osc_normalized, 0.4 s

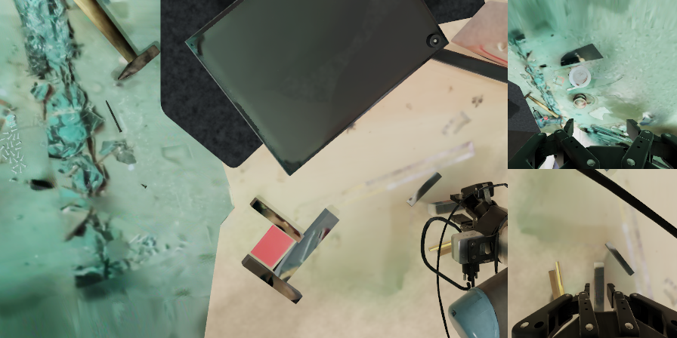R 377 -638 25, 0 -1 -100, 99 16 0, 33. L 373 361 414, 47 0 -88, 1 100 0, 88. Camera 672 -80 974, -23 -20 -95, 5 -98 19

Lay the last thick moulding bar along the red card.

[0.000, 0.000, 0.000, 0.009, 0.004, -0.002, 1.00, 0.000, 0.000, 0.000, 0.000, 0.000, 0.000, -1.00]
